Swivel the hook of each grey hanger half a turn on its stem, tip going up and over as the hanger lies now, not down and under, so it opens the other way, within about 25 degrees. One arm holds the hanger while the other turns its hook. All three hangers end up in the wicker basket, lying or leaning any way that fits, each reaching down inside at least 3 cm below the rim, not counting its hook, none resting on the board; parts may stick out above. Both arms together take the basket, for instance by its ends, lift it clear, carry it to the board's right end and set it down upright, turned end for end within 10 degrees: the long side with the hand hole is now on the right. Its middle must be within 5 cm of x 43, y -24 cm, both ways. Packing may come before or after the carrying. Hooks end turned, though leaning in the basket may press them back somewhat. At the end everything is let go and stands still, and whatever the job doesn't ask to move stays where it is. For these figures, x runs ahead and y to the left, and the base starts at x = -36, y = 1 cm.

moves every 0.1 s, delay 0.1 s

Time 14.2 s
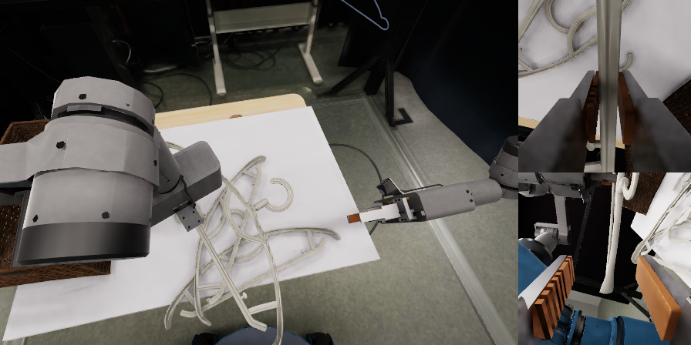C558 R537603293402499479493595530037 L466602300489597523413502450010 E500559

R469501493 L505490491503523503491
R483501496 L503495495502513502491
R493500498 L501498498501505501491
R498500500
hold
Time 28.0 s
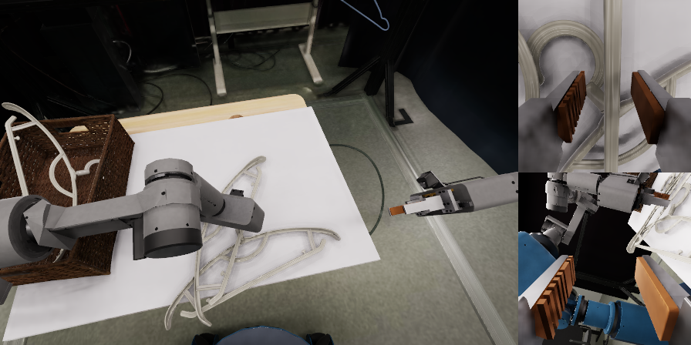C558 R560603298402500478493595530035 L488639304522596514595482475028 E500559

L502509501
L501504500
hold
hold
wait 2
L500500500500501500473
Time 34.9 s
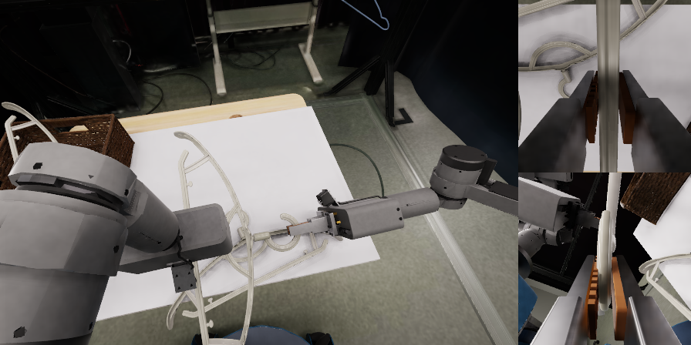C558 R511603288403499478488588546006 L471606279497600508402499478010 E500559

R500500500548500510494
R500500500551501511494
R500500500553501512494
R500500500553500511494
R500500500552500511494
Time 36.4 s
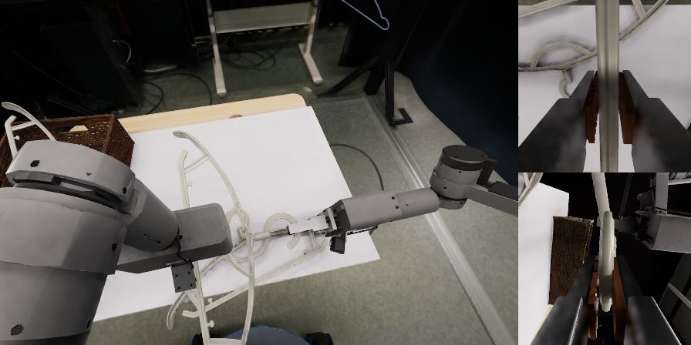C558 R511603289402499478506402479006 L471606279498600508402500479010 E500559

R500500500505500501494
hold
hold
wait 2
R500500500500500500530
R500500500500500500530
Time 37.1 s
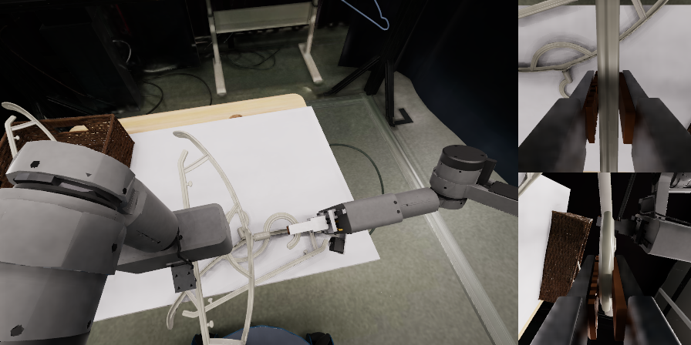C558 R511603289402499478507404472014 L471606279498600508402500478010 E500559

R500500500500500500513
hold
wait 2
R504501501 L499500500
R508500501 L498500500
R519500503496500500500 L487495505500499502491
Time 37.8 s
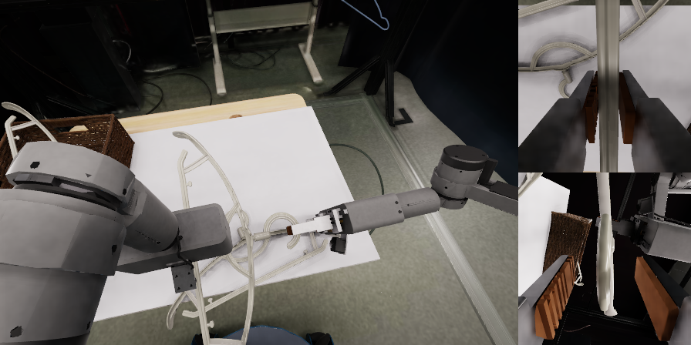C558 R512603288403499478507404472035 L471606279498600508402500478010 E500559

R528500506493500499500 L475490511499498504491
R528501507484500496500 L460484518498497505491
R525501506475500494500 L449479523498496506491
R522501505469500493500 L445477525498495507491
R520500505466500493500 L444477526498495508491
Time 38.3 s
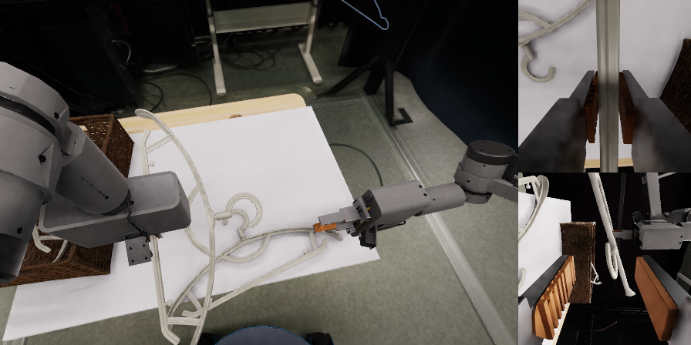C558 R525603291403499477500400503035 L453599287488599506404490474010 E500559

R519500504465500493500 L443478526498495507491
R518500504465500492500 L443480525497495507491
R518501504465500492500 L442486526497495507491
R518500504465500492500 L441492526498495508491
R517500504465500493500 L440497526498495508491
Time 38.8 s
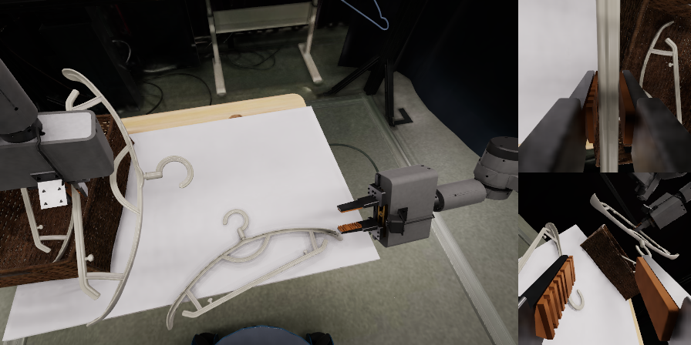C558 R534603293402499478486425565035 L422589301475597500408476468010 E500559

R516500504466500493500 L439499527497495508491
R515501503465499492500 L439500527497494508491
R515501503465499492500 L440500526498494507491
R515500504466500493500 L440500526498495507491
R516500504466500493500 L440500526498495508491
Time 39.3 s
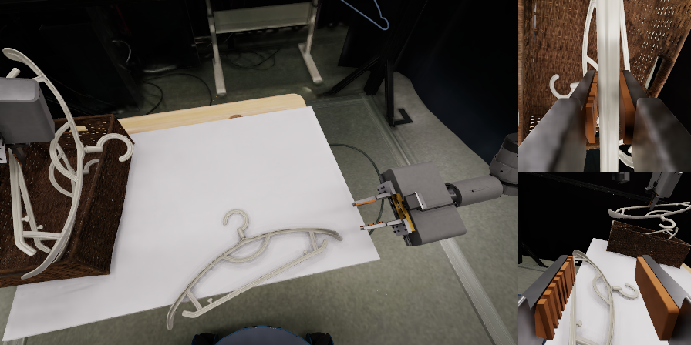C558 R543603295403499478478485596035 L390588315462592492416462462010 E500559

R516500503465500492500 L444503524498495508491
R515500503465500492500 L448506522498495507491
R515500502465500492500 L463518514498496505491
R514501502465500492500 L478529506499498503491
R515501502466500493500 L492539499
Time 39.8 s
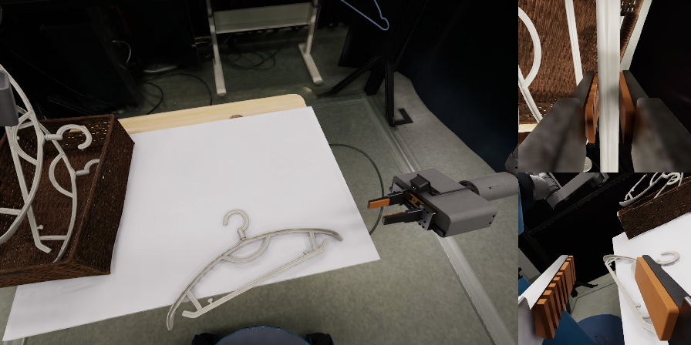C558 R551603297402499478481553583035 L365593325452587486424451457010 E500559

R515500502466500493500 L499545494
R513500502467500493500 L502542493
R512500502470500493500 L501536493
R509500501479500495500 L501528495
R506500501487500497500 L501523496
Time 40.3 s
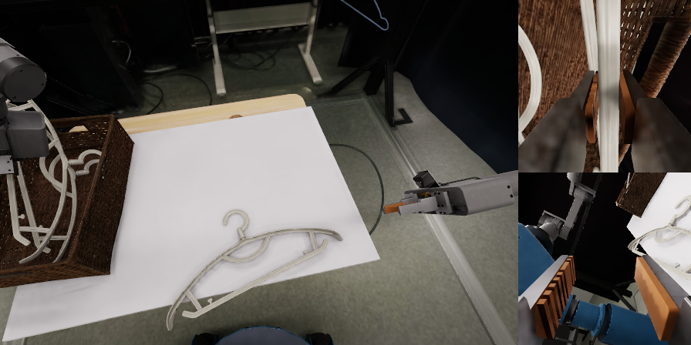C558 R558603298402499478491592538035 L364614323452586485424451457010 E500559

R503500500494500499500 L501515498
L500509498
L500504499
hold
hold
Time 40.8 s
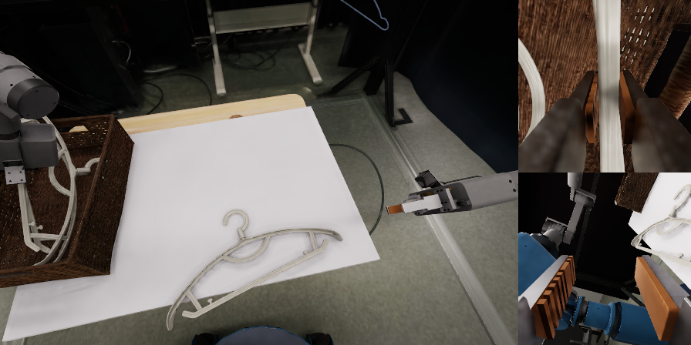C558 R559603298402499478493595530035 L365619322452586485424451457010 E500559

hold
L499500500500500500518
L500500500500500500518
L500500500500500500507
hold
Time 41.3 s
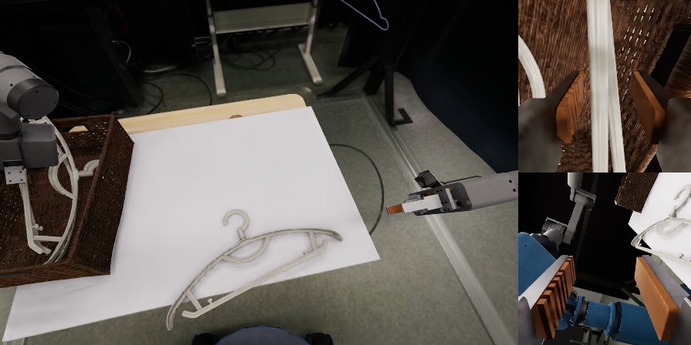C558 R559603298402499478493595530035 L365619322452586485424451457028 E500559

hold
hold
L503495501
L506489502
L514480502500499500500
L521474501500497500500
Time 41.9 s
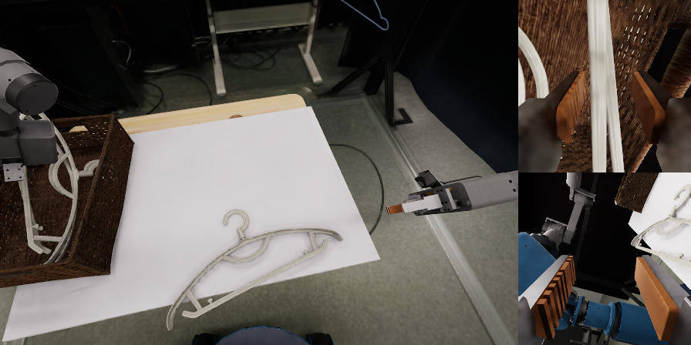C558 R559603298402499478493595530035 L366616323452586485425450457028 E500559

L534475495501491498500
L545478489502486496500
L555482483503482494500
L561484478504478493500
L563485477503477493500
